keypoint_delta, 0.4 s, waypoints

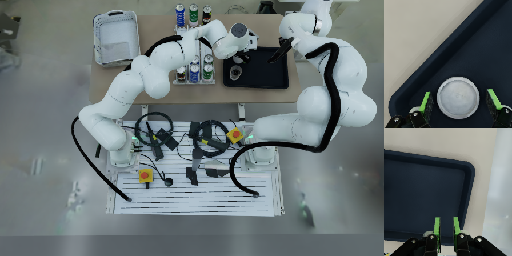R 501 998 686, 0 100 0, 100 0 9, 19. L 286 1138 727, 21 95 21, 71 0 -70, 84. Camera 1151, 0 97 24, 100 0 0

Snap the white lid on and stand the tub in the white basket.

R500500500495500499504500500 L500504500473500528529500471
